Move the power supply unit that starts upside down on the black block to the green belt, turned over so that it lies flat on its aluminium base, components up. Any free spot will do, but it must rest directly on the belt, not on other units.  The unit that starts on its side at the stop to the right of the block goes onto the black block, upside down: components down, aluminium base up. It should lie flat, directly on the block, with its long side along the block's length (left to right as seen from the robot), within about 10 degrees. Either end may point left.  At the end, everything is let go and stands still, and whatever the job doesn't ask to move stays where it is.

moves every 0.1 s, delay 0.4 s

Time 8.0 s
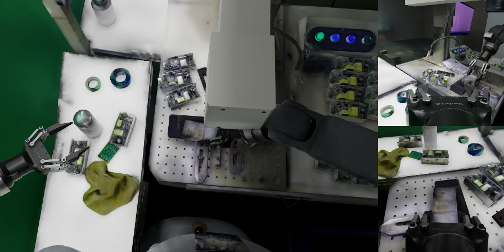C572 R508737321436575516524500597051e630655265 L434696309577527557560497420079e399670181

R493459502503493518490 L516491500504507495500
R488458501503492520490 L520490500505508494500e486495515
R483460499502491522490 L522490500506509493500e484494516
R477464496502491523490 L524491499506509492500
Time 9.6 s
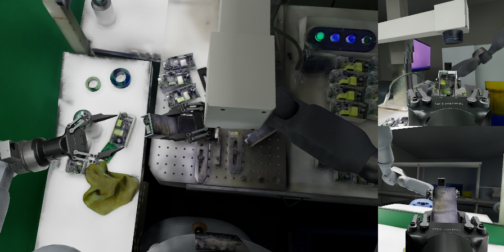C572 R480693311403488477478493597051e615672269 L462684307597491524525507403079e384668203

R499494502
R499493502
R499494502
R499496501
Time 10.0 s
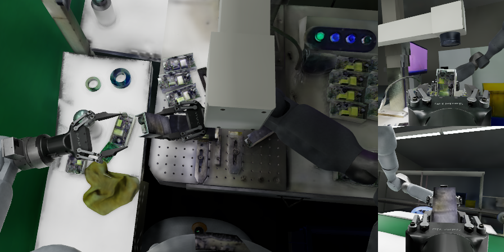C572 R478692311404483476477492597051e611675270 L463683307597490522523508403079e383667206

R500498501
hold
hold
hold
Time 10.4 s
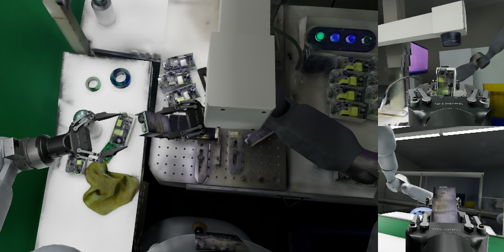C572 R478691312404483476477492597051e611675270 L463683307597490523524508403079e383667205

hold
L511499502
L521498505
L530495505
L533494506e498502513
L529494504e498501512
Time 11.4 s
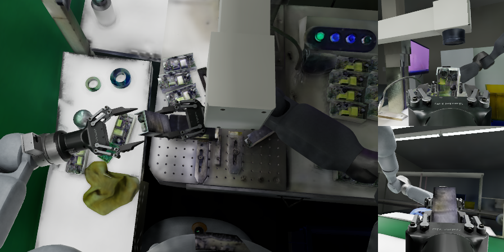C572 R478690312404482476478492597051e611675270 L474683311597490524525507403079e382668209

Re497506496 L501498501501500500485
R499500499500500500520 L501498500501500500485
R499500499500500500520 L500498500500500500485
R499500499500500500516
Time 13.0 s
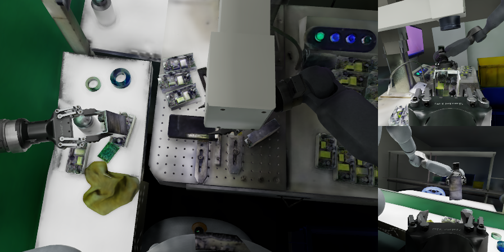C572 R511700319405507469468490594069e622666267 L452685312597518518515516402052e373651213

R566522515507494476500 L458504516503504525490e494476516
R562521513507495477500 L459503516503504524490e495475517
R556519511506496479500 L459504515503503524490
R543514508504497484500 L458507515503503524490
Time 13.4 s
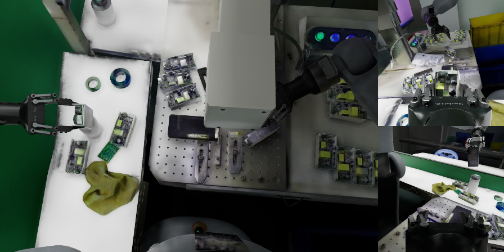C572 R541711325419547463455493589069e628651270 L433690318582556513500523403052e369639220

R533510506503497488500e501478506 L460508516503504524490
R518505503502498494500e500482505 L460514515503503525490
R507501501 L461518514503503524490
L464526512503504524490
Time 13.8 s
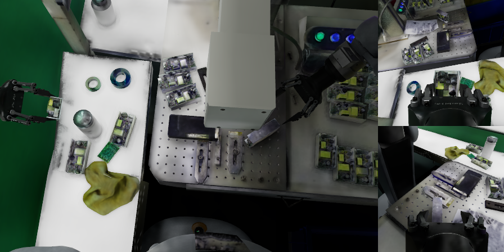C572 R562718330439571464448499586069e630638274 L416692324557581512486524404052e367632227

L464532512503505525490
Re498486505 L466541509502505524490
Re498483506 L467546510502504524490
R503501500 L468552508501504523490
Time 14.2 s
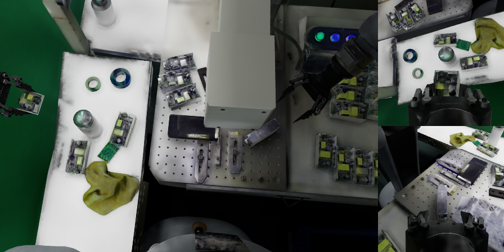C572 R567719331443574464447500585069e630633275 L400699329529595514474521406052e366628232

L470555507501504522490
L473551504501503519490
Re497485506 L475546503501503517490
Re496483507 L479535503501502514490
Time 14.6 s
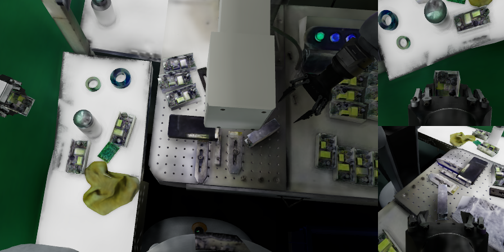C572 R567719331444575465447500585069e630630276 L383719335491598517461512409052e367623240

R502500501 L482528502500501511490
L489514502500501506490
L494504500e500505502
L497500501e499505497
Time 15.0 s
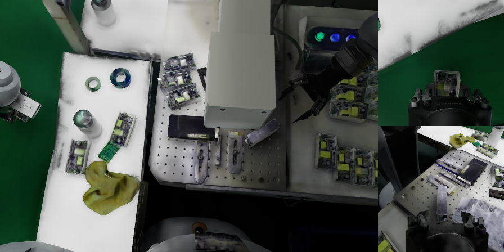C572 R567719331444574464446500584069e629628277 L374738337468593520456504411052e369618252

L498500500
L498499501
L497499501
L498499501
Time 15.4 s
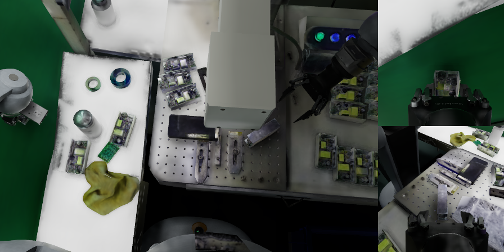C572 R567719331444574464447500585069e629626278 L372742337464591520455502411052e371618257

hold
hold
hold
hold
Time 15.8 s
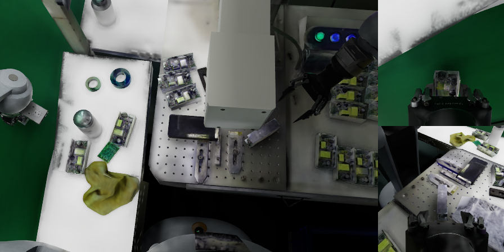C572 R567719331443574464447500585069e629626278 L371742337464591520455501411052e371618257

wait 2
R492512494502500496489 L500509500
R485524488504500492489 L500517500
R477533480503499494492 L499518499
R474536479501499497500 L498515498
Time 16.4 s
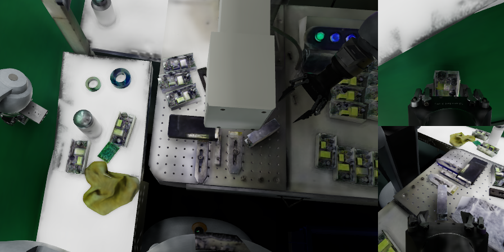C572 R567719331443574464447500585069e629626278 L371741337464591520455501411052e371618257

R479533481 L499511499
R483526485 L500509499
R493513492500500500460 L499505499500499500521
R498505495500500500460 L499502499500499500521
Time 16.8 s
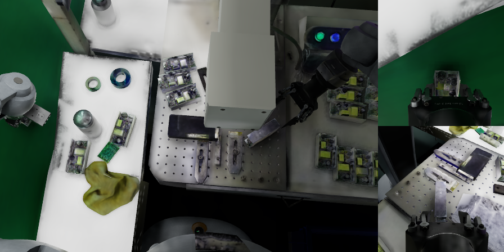C572 R560731327450581470448499585059e629626278 L371748338464591520455502411052e372618260

R500501498500500500466 L500501500500500500517
R500501499500500499485 L501501499500500500506
R500501499499500499486 L507487496
R500501498499500500486 L512474493
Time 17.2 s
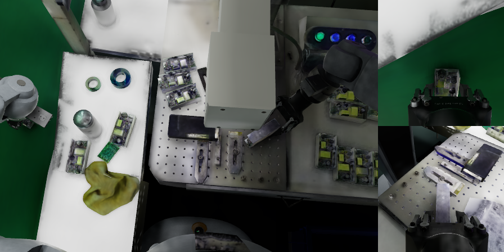C572 R555738323450581469447500585029e628629279 L371749338463591520455502411066e373619262

R500489499500500500486 L522458494501502497500
R500477499 L530448494501503494500
R493457501498502501490 L537444496502505489500
R485445501495504502490 L540443498503508485500
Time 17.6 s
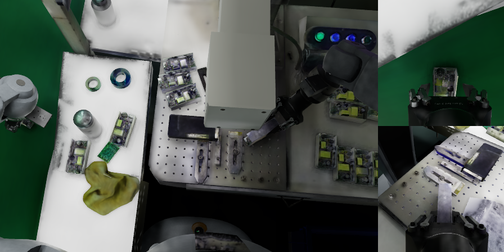C572 R555738324450581469447500585029e628629278 L371746336462591519456501410072e372619259

R469456500490510504490 L542445497504508484500
R456472498485515505490e494507507 L545447496504507484500
R451488493482515504490e490517511 L552456493504508484500
R449493494482516505490 L556464491504509484500
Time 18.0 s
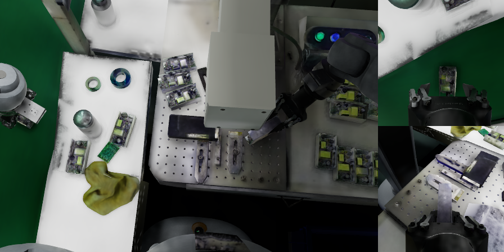C572 R553724322449579467450504587029e629626277 L384723333477595522451508413072e367622241

R450495495482516505490 L561476486504509484506
R451496495482516505490 L563482485504508484506
R450495496482516505490 L566490482503508484505
R451495494482516505490 L565494483503508485500
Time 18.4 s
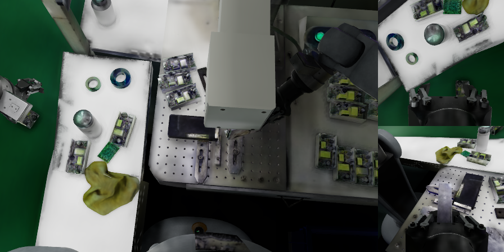C572 R534716320435567463471524593029e627628280 L405705330502596528446525420072e367629228

R450495493483516506490e495531497 L565499481502508485500
R450495492482516506490e495534495 L565500480502508485500
R454494492483514506490 L565501478502508486500
R459494493486512505490 L564501477502508486500
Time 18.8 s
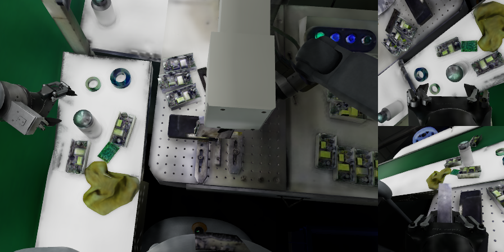C572 R514715318422552465492547588029e623637282 L431700324527591532445542427078e367633223

R468494495489509504490 L558501479501507487500
R475495494492506503490 L552502481501506489500
R486496498496503502490 L540502485501505491500
R494496498e498491506 L531502487500504493500
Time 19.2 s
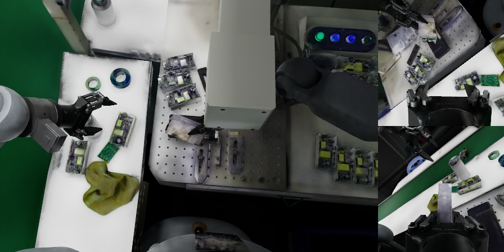C572 R498714316413541472505565576029e621646281 L454700319546583532448555434078e367633222

R498497500e499489506 L516501493500502497500
L506501495
R500498500 L502500498
R499497501 L501500498
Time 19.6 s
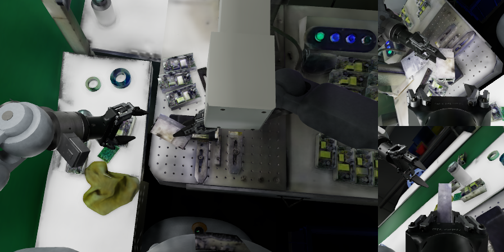C572 R490713314410535475509572569029e620650280 L474700313562573530453565440078e367631225

R499498500 L501500498
L501500498
hold
hold
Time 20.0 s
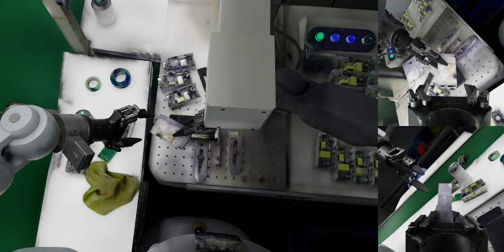C572 R490713314410535475509572569029e619648282 L476700312562573530453565440078e367630227

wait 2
L507509503
L513518505
L516524507
Re499490505 L517526508
Re499488506 L514522507
L510517505
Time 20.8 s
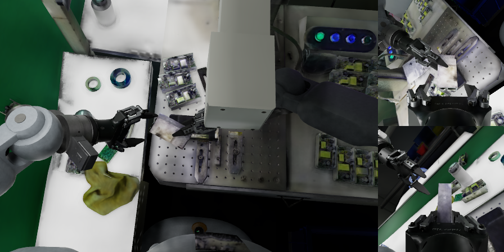C572 R490712314410535475509572569029e619648282 L478702313563572530453565440078e367628231

L505509504500500500460
L500504502500500500460
L499501502500500500469
Re499488506 L500501502500500500486
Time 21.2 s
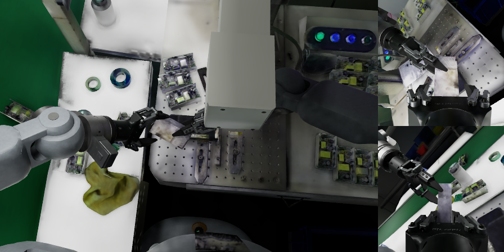C572 R490712314410535475509572569029e619646283 L486711316562572529453565440078e368618247

R501499501500501500530e498487506 L500501502500500500486
R501499501500500500530 L499500501500500500486
R500501500500500499524
R501503500500500499507
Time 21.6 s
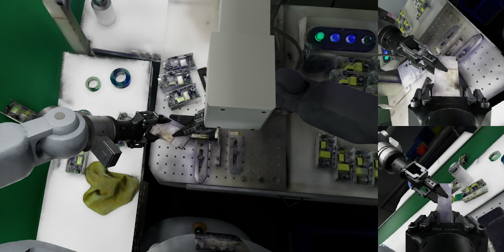C572 R490713314410535475509572569029e619645283 L486712316563572529453565440051e369617251

R513497503 L501499501
R524491506 L501499501
R540487512
R549484512
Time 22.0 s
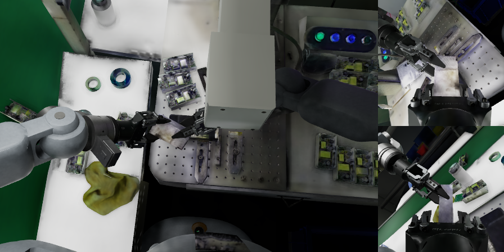C572 R490712314410535475509572569057e619642284 L486712316562573529453564440051e369617251

R558486509 L503504503495497500490
R560488503 L507508505490494500490
R561492497 L509513509485491500490
R560493494 L511517511481489499490
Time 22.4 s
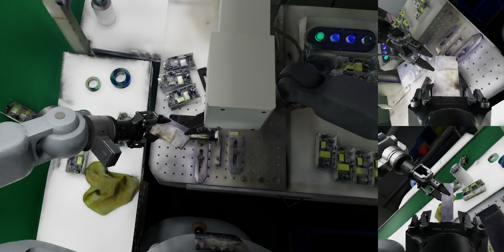C572 R503706316410535474508572569057e625637280 L486712316563573529453565440051e370616254

R559493493 L511519514479488499490
R558493494 L511520514479487500490
R552494495 L511520514479487500490
R546495496e512497477 L512520513479488499490
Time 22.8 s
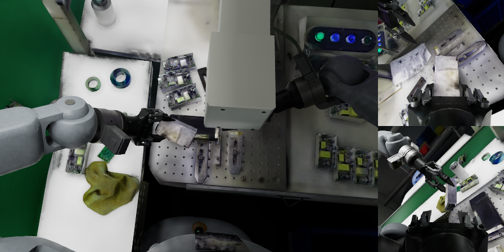C572 R527702315410535474508572569057e634631270 L491716318561577519463550422051e375612266

R535496496e509499482 L510518513481489500490
R528496499 L508516513483490500490
R514498499 L506513510487492500490
R506500501 L504511508490493500490
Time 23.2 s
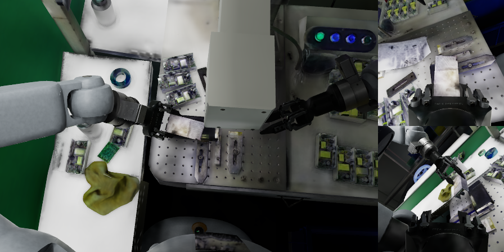C572 R548699312410535474508572569057e640628261 L497724322561579505480522404051e384611281

L503505504495497500490
L500502502
hold
hold
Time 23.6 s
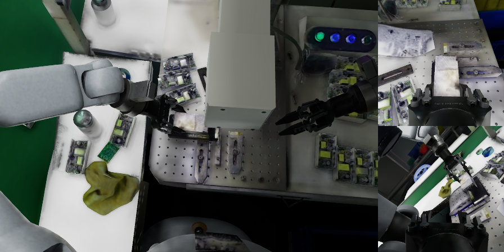C572 R555698312410535475509572569057e642627257 L500729326562578497492502400051e391614289

hold
hold
hold
hold
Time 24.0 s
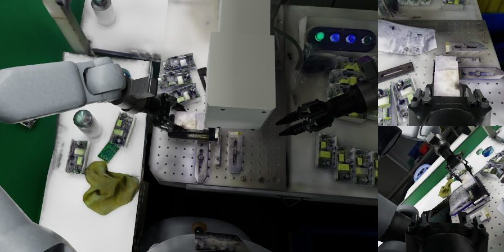C572 R555699312410535475509572569057e642627257 L500729327562579496492501400051e392615291

hold
L501507500
L501514500
L500515501
L500512502
L500509501
L500508500e507496506
